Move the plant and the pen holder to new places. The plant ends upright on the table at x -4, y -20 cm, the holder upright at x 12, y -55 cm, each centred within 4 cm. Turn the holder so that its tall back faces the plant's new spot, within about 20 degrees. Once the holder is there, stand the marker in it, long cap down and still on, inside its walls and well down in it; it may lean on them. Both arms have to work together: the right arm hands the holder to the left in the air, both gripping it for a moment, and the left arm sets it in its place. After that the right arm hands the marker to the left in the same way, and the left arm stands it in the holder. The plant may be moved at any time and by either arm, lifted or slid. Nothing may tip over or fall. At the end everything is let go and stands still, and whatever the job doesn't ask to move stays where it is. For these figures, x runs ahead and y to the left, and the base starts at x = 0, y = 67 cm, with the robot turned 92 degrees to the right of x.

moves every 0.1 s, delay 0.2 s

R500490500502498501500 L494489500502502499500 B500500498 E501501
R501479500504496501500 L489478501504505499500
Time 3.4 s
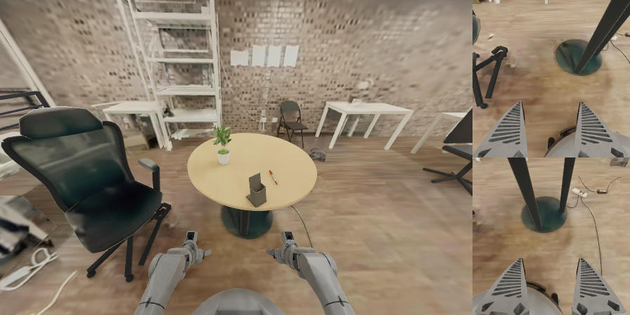C533 R556717343498587549600503499119e550611225 L448718345500587549600501498118e433611226 E500533

R502463499506491502500 L477462498506509498500
R501451497508488503500 L471449497509512496500
R504443497510487503500 L464441497510513497500
R505439496511486503500 L466438497511515497500
R504437498512485503500 L467438498511515497500
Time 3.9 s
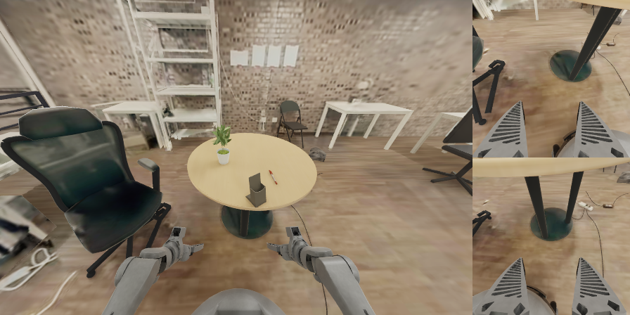C533 R557697344486580558599506515119e560610216 L437697346514579559598497482118e418604217 E500533

R503436498512484504500 L468438497511515496500
R502436497512484504500 L469438498511516496500
R501437497512485503500 L469439498511516497500
R500437497512485503500 L468440498511515496500
R500437498512485504500 L468440498511514496500
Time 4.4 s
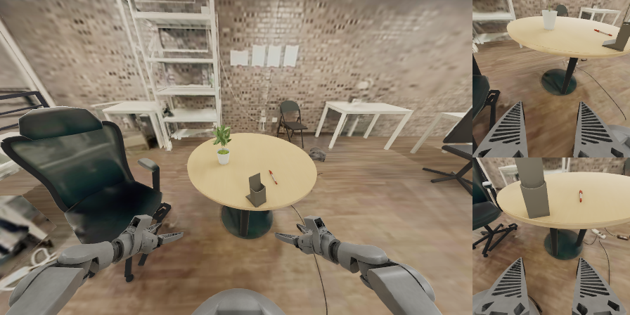C533 R560663345465564568591506541119e578604205 L419663347536564568590496456118e399588207 E500533

R499441499511486504500 L469442499510513496500
R499446499510487503500 L471445500510513497500
R499460499508491502500 L477458503508510498500
R500474499505494501500 L484470504506506498500e484482511
R500488499502497501500 L493484503503503499500e489486505
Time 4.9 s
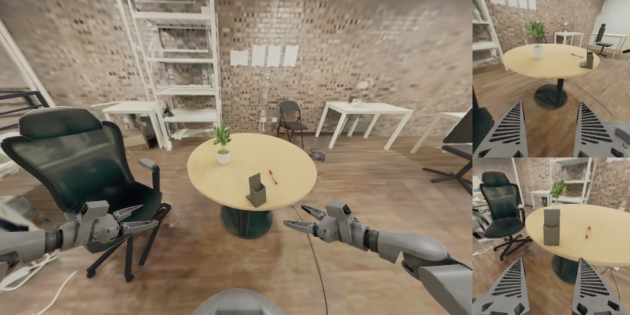C533 R560635344446549569579501561119e589599203 L405636346556549567577499436118e389578209 E500533

R500496500 L496496500
R499498501
R499498501
R499498500
R499498500
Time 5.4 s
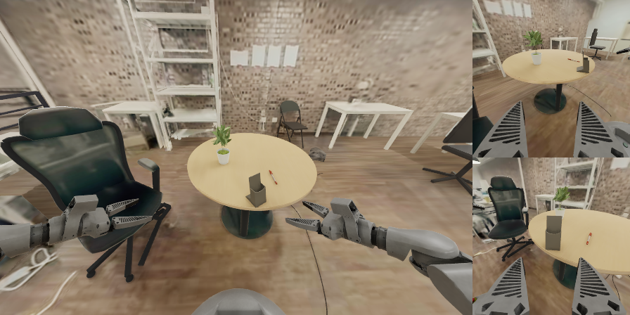C533 R561633344445548568578501563119e590599204 L403632347558547567575501434118e386575212 E500533

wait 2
B504504495
B507507491
B511511487
B514513485
B516515484
B517516484
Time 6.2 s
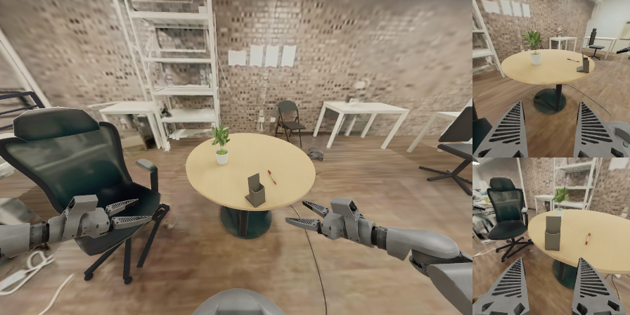C533 R560632344445548568578501563119e589599204 L403632348558547566575501434118e385575213 E500533

B517516484
B517516484
B517516484
B517516484
B517516484
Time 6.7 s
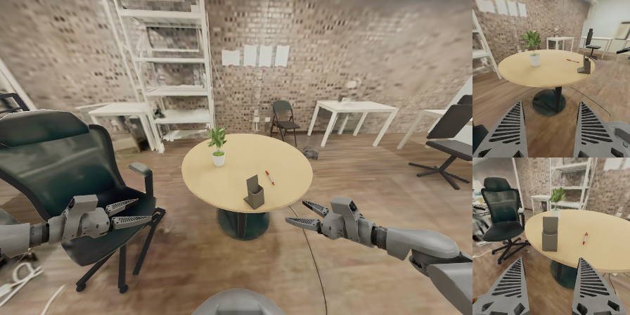C532 R563629349444548568578501563119e593595209 L405628352558547567575501434118e388571216 E500533

B517516485
B517516485
B516516484
B516516484
B516516484
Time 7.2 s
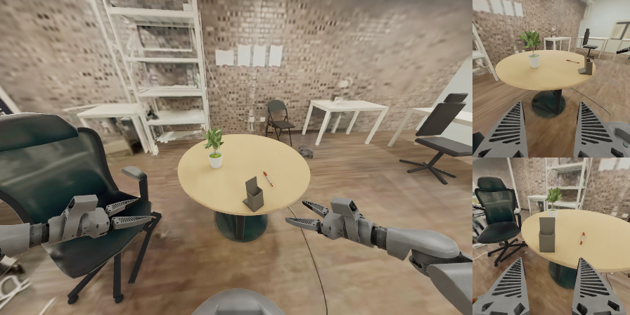C533 R562631349444548568578501563119e592598208 L405630351558547567575501434118e388573216 E500533

B516516484
B517516484
B517517484
B517517484
B517517485
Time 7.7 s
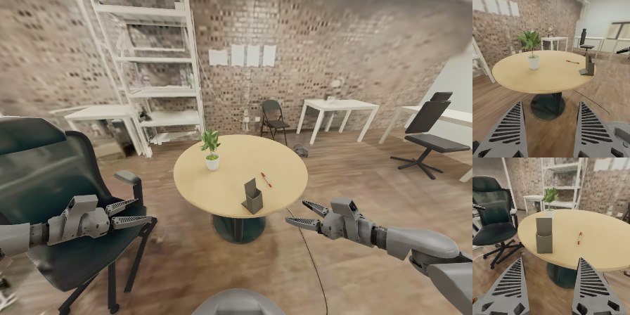C533 R561632350443548567577501564119e593598210 L403631351557547567576501435118e388574215 E500533

B517516485
B517516484
B516516484
B516516484
B516516484
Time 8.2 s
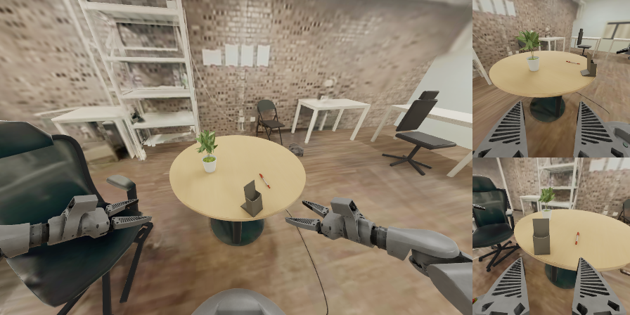C533 R564625348445548569578501562119e593591208 L407624352558547566575501434118e389567217 E500533

B516516484
B517517484
B517517484
B517517484
B517517484
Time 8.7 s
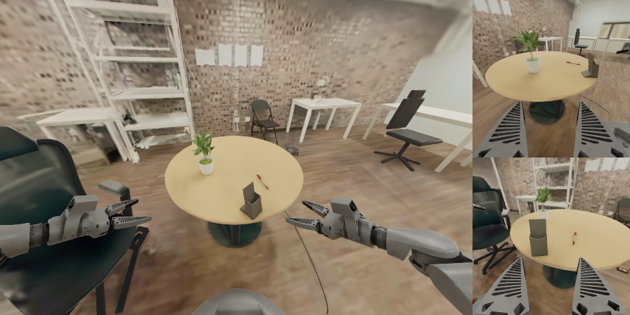C533 R563629349444548568577501564119e594595209 L405628350557547567576501435118e390571214 E500533

B516516484
B516516484
B516516485
B516516485
B516517485
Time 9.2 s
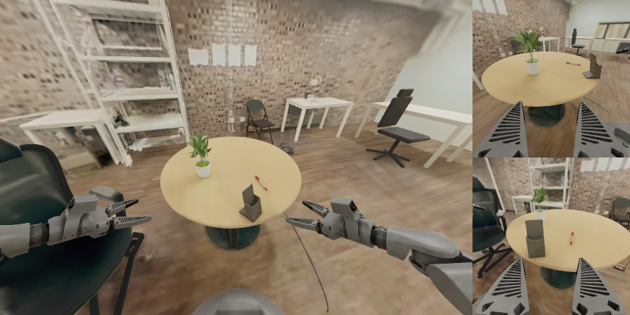C533 R561630347444548568578501563119e591597206 L404629350558547566575501434118e387572214 E500533

B516517484
B516517484
B516517484
B517516484
B517516484
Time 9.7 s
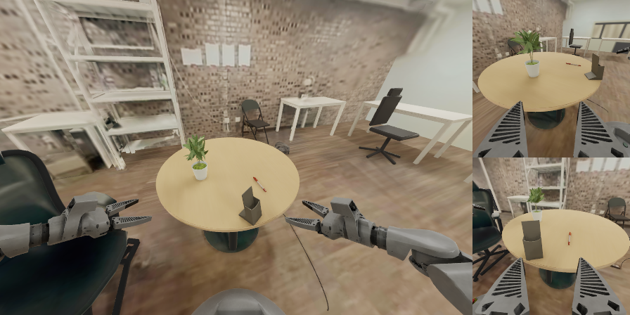C533 R562629348445548568578501563119e592595207 L405628351558547566575501434118e388571216 E500533

B517516484
B516516484
B516517484
B516517484
B516517484
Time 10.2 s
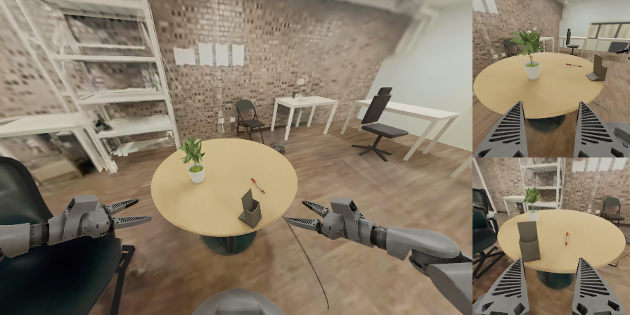C533 R562629349444548568577501563119e592596209 L405628351558547567575501434118e388571216 E500533

B516517485
B516517484
B516517484
B516516484
B516516484
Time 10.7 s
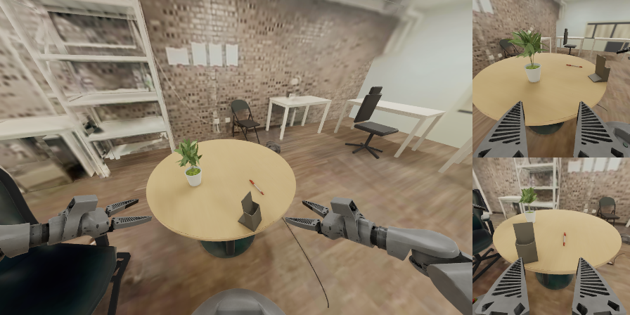C533 R565629347445548568578501563119e594596206 L408629350558547566575501434118e390572215 E500533

B516516485
B516517485
B516517484
B516517484
B516517484
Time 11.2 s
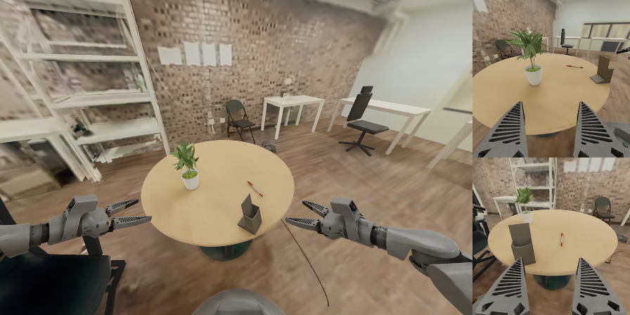C532 R563628349443548567577501564119e595594209 L406627350557547567576501435118e391570214 E500533

B516517484
B516516484
B516516484
B516516484
B516517484
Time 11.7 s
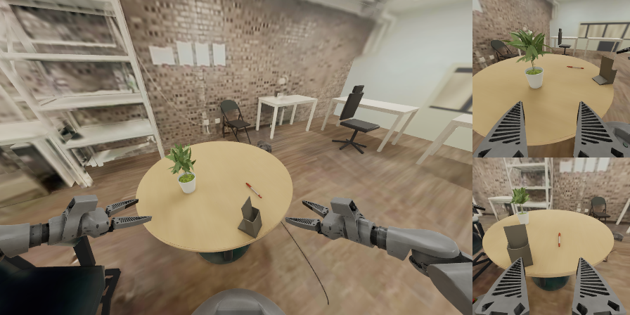C533 R563629349444548568577501564119e593595209 L405628350557547567576501435118e389571215 E500533

B516517484
B516517485
B516517485
B516517484
B516517484
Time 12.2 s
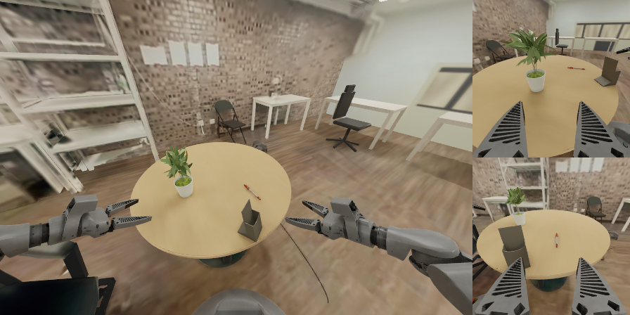C533 R565628349444548568577501563119e596595209 L408628351557547567576501435118e392571216 E500533

B516517484
B516517484
B515517484
B515517484
B515517484
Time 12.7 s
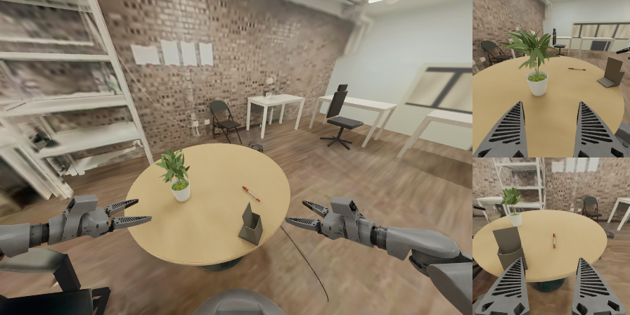C533 R563628349444548568578501563119e593595208 L406628351558547567575501434118e389571216 E500533

B516517484
B516517484
B516517484
B516517484
B516517484
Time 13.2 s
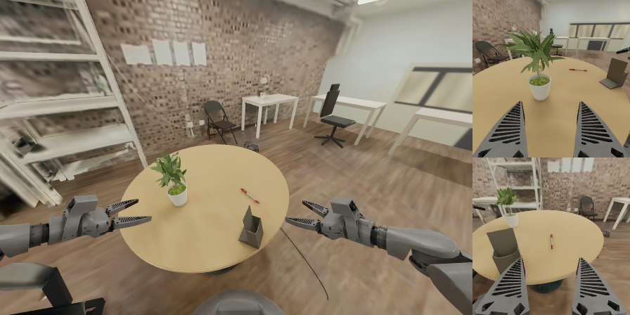C533 R561630350444548567577501564119e592596210 L404629351557547567576501435118e388572215 E500533

B515516484
B515516484
B515516485
B512513489
B508510494
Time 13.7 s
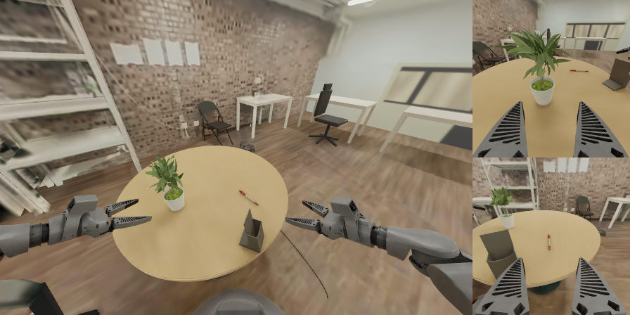C533 R564630349444548568578501563119e594596208 L406629351558547567575501434118e390572215 E500533

B505507497
B503505499
hold
hold
hold
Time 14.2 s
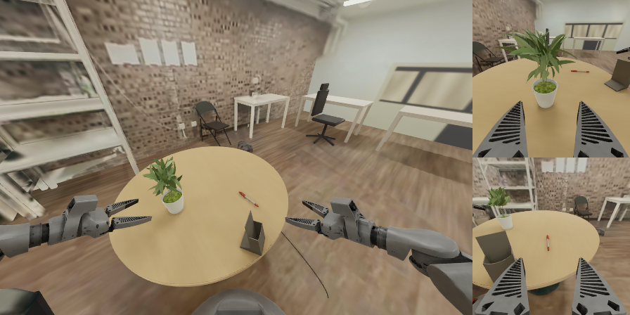C533 R566628350444548567577501564119e598594210 L408627350557547567576501435118e394571214 E500533

hold
R491503493499495498500 L502506502503497498500
R482506486497490496500 L504511505505494496500
R466511474494482492500 L509521508510490494500
R456515466492476488500 L511527512513487492500e532534489
R454514465493474487500 L512529512514486491500e537536494
R457513466493474488500 L509526513514485491500
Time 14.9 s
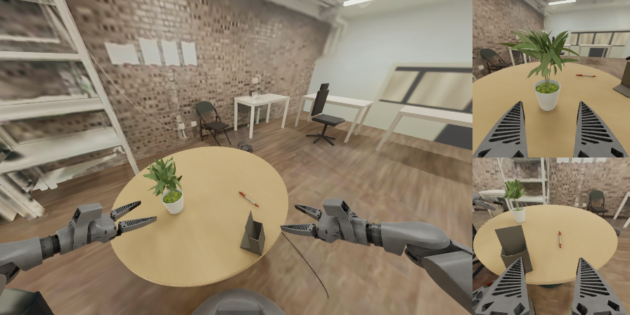C533 R553632340435558549560500580119e605591214 L412635353551534579584501445118e401579212 E500533

R470509476495481491500 L508519510511489494500
R483505487498488493500 L506513508507493496500
R492503495499494496500 L503505505504496498500
L502502503
hold
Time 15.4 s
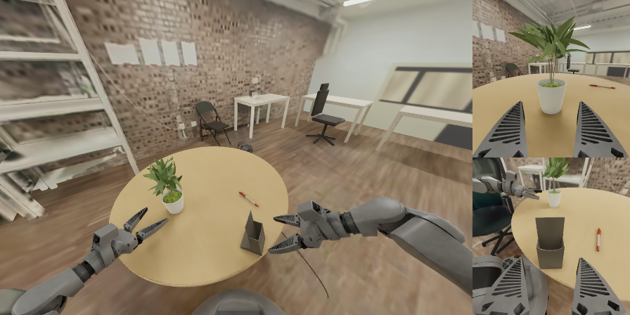C533 R538636328432569524534501594119e617586227 L414643357540516591592500460118e414591212 E500533

R500502499
R500502499
L502500501
hold
hold
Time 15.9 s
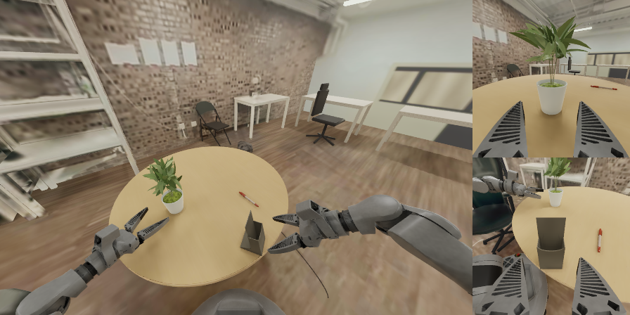C533 R538636328432570524534501594119e617586228 L414644357539515591592500460118e415593213 E500533

hold
R494507502 L505502512
R487514504 L510504523
R483519510 L514505534
R479522513 L515506539
R481517513 L513505537
R485512513 L511504532
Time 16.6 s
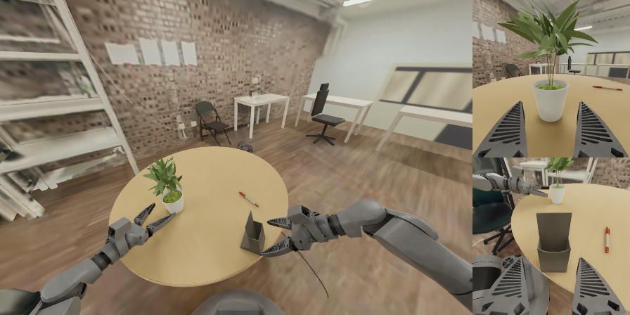C533 R531645329432570522533502594119e615589230 L421646369540515591592501460118e416595220 E500533

R489510511 L508503525
R491508510 L506503520
R495503507 L503502510
R498499505 L500501503
R499498503 L499502500
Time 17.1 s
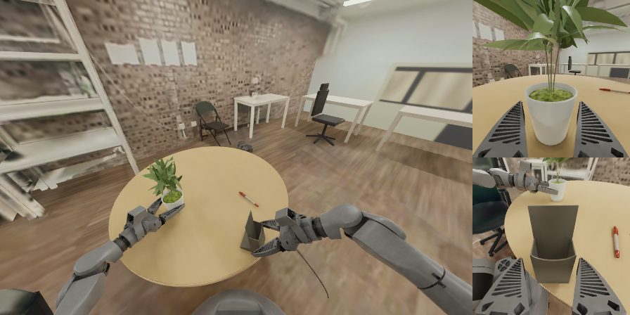C533 R525651332433570523534502594119e612592234 L425647380539515591592501460118e417598230 E500533

R499498503
R499499502 L499502500
R499499502 L499502500
hold
hold
hold
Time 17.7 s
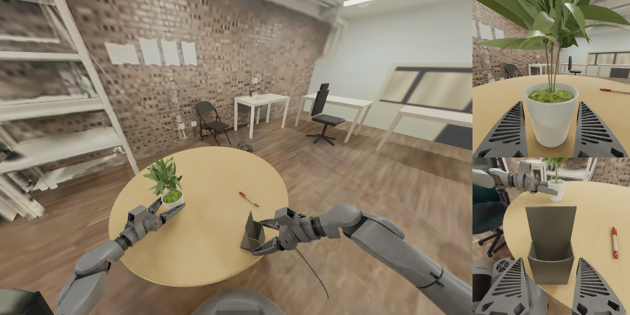C533 R525650333433570524534501594119e611592234 L425647380539515591592501460118e417598230 E500533

R499499500501500500460 L500500500500500500460
R500499500501500500460 L500500500500500500460
R500500500500500500460 L500500500500500500460
R501500500500501500460 L500500500500500500460
R501500500500501500460 L500500500500500500460
